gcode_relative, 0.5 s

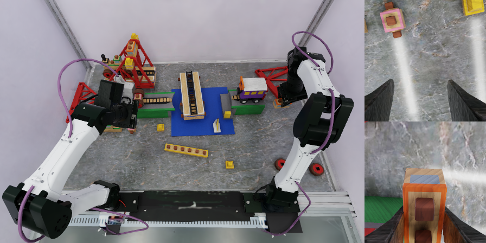R 399 -408 112, 3 -33 -94, -100 -8 -1, 31. L 269 233 182, 57 -10 -82, -18 -98 -1, 47. Camera -110 4 850, 49 3 -87, 1 -100 -3

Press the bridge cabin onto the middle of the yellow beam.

T1 G91 G1 X-18.6 Y45.8 Z39.2 A2.0 B0.8 C17.4 S17.7
T2 G91 G1 X0.0 Y0.0 Z0.0 A0.0 B0.0 C0.0 S47.5
